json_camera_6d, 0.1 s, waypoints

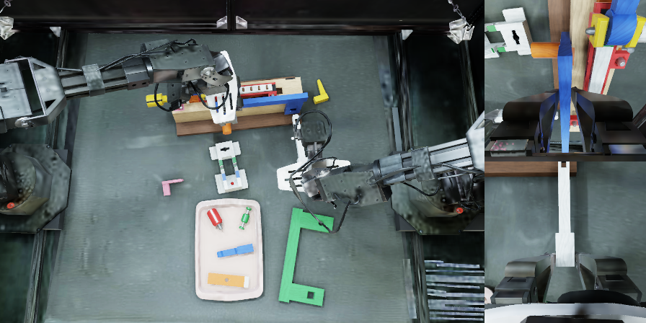R 142 22 967, -4 -12 99, 99 -10 3, 21. L -9 -128 943, 23 21 95, -12 -96 25, 12. Camera 993, 1 -25 -97
{"right": {"position": [0.142, 0.022, 0.967], "rotation": [-0.094, -0.988, -0.125, 0.995, -0.099, 0.031], "gripper": 0.021}, "left": {"position": [-0.009, -0.128, 0.943], "rotation": [-0.966, 0.167, 0.199, -0.116, -0.962, 0.246], "gripper": 0.012}}

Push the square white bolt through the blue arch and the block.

{"right": {"position": [0.137, 0.019, 0.962], "rotation": [-0.086, -0.987, -0.135, 0.995, -0.093, 0.045], "gripper": 0.000}, "left": {"position": [-0.010, -0.128, 0.943], "rotation": [-0.964, 0.166, 0.207, -0.113, -0.963, 0.243], "gripper": 0.000}}
